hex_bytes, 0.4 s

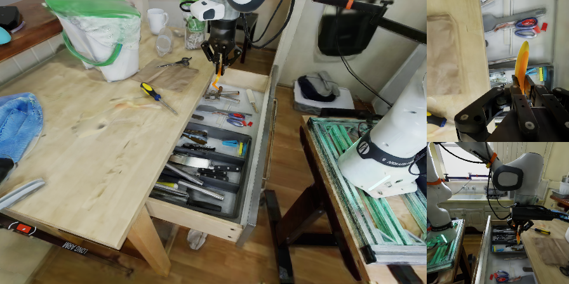R 45 363 635, 3 100 3, 93 -1 -36, 16. Camera 448, 5 75 66, 100 -6 0

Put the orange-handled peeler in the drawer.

D6FA16860802801636FFF
